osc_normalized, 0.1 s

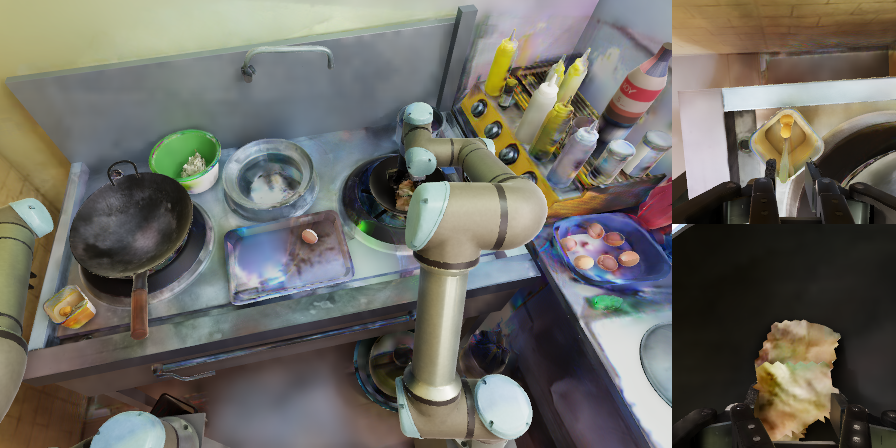R 695 -325 64, 0 0 -100, -7 100 0, 56. L 380 686 222, 0 0 -100, 100 3 0, 26. Camera -121 -46 1085, 56 -3 -83, -9 -100 -2

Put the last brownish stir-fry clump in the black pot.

[0.000, 0.000, 0.000, 0.000, 0.000, 0.000, -0.31, 0.000, 0.000, 0.000, 0.000, 0.000, 0.000, 0.41]
